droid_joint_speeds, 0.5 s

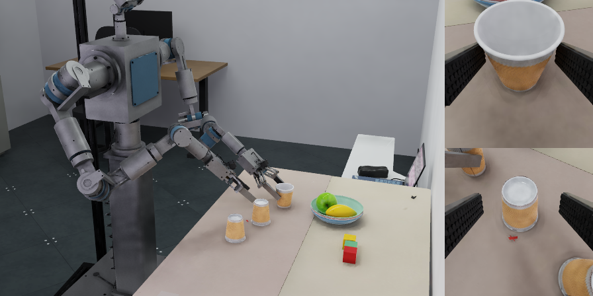R joints 131 -70 -123 -99 36 76 8, 542 -115 113, 61 37 -70, 52 -85 0, 76. L joints -104 -93 154 -85 35 63 -62, 620 61 50, 79 -17 -59, -21 -98 -1, 70. Camera 1023 -1745 906, -32 88 -34, 94 34 0

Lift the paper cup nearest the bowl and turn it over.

[0.02, -0.11, -0.11, 0.33, -0.07, -0.26, -0.07, 0.17, 0.16, -0.07, -0.07, -0.28, 0.07, 0.16, 0.24, 0.08]
